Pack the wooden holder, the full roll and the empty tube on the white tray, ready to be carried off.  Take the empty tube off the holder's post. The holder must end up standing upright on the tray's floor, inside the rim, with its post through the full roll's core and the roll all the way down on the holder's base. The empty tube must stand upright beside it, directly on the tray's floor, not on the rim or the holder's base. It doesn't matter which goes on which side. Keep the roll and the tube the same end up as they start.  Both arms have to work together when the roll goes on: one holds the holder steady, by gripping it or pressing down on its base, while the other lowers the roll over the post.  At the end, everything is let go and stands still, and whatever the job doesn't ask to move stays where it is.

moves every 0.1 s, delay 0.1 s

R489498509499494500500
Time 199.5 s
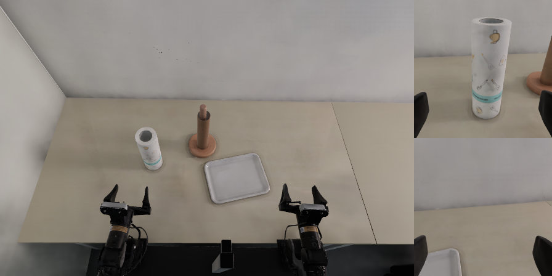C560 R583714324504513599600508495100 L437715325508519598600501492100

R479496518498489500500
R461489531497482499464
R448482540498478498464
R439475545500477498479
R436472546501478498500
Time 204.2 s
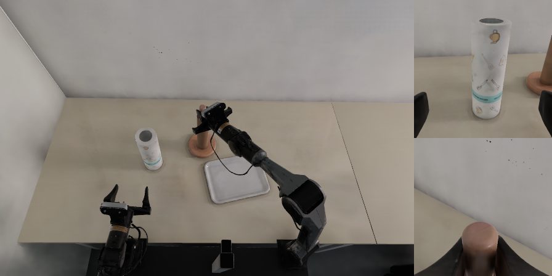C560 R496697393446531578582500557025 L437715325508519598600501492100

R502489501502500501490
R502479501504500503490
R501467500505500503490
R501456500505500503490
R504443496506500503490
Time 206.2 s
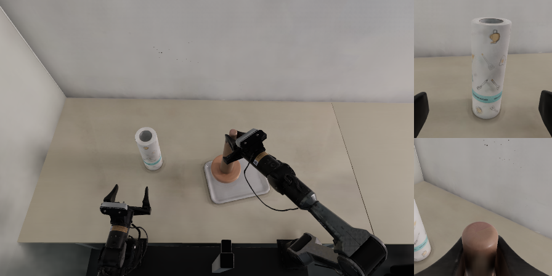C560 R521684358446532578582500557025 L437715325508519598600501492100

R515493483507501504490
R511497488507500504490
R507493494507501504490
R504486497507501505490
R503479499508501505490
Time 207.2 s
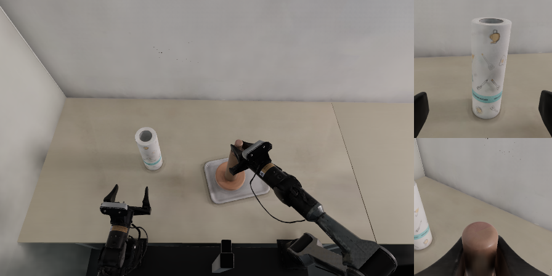C560 R525689353446532578582499557025 L437715325508519598600501492100

R503479500507501504490
R503479500507501504490
R503479500507501505490
R503479500506501505490
R503482500505501504490
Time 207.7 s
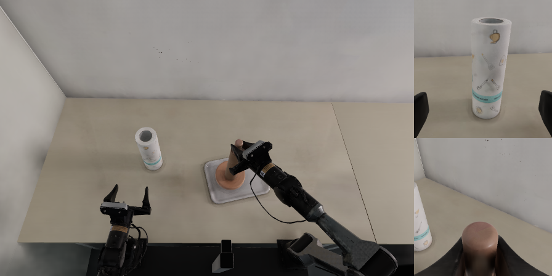C560 R525688352445530578582499558025 L437715325508519598600501492100

R503486501505501503490
R503486501505501503490
R503486501504501503490
R503487501504501503490
R503487501504501503490
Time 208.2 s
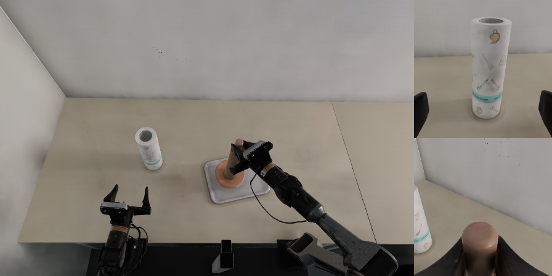C560 R526687352445530578582499557025 L437715325508519598600501492100

R503487501504501503490
R502487500504501503490
R502487500504501503490
R503487501504501503490
R502487501505501503490
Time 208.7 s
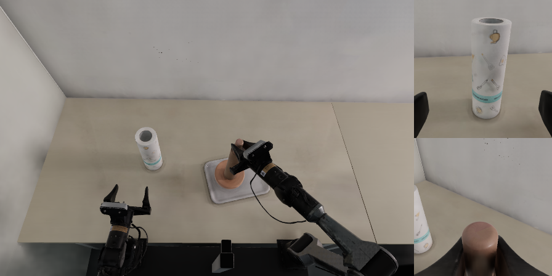C560 R526687352445530578582499557025 L437715325508519598600501492100

R502495500504501503490
R502504500503501502490
R502510501502501502490
R502512501502501502490
R500512502
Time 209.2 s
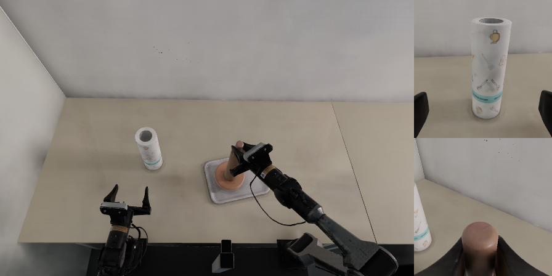C560 R526691352446530579582500557025 L437715325508519598600501492100

R500512502502500501490
R499512502500500500490
R499512502499500500490
R499507502
R500505501
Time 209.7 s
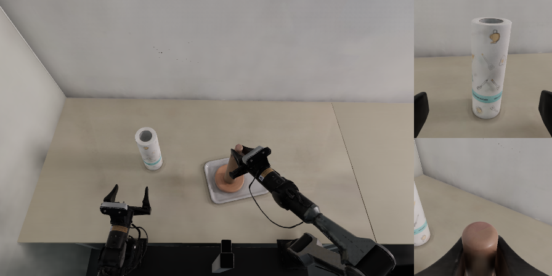C560 R526696352446531578582500557025 L437715325508519598600501492100

R500504501500500500540
R500502501500500500540
R500503501500500499540
R501505500499500499535
R501505500499500499520 L501498510499500500500
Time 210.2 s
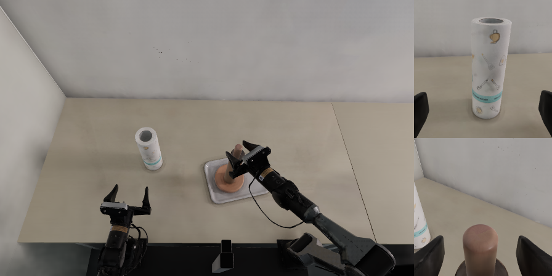C560 R526696352446529579582501557074 L437715325508519598600501492100

R501505501499500499508 L503496519498501500500
R501515499 L506498536497502500500
R501526498498500498500 L508499548498502500500
R502541497497500497500 L510501555500503500500
R502552496496499496500 L512502558502503500500
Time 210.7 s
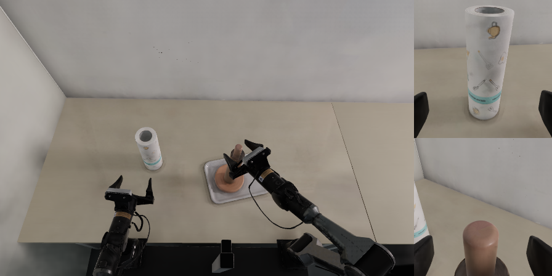C560 R526698352445528579582500557088 L439719336509528595600500490100

R502551495496499496500 L510501549502502499500
R501545495497499497500 L508500540
R501530496498499498500 L505499524
R501518497 L503498512
R500511497 L502497505
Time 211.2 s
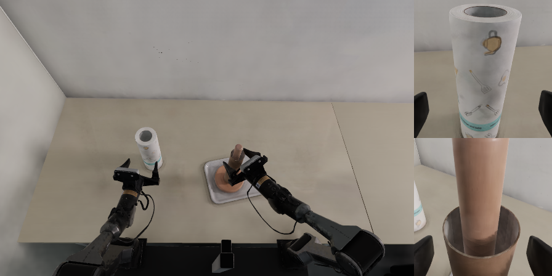C560 R527712351446531578582499557088 L442722352511530595599500488100

R500511497 L501496504
R501512497497500498500 L501496504
R501512497497500498500 L501496504
R501512497497499498500 L501497504
R501512497497499498500 L501497503
R501512497497500498500 L501497503
R500512497497500498500 L501497503
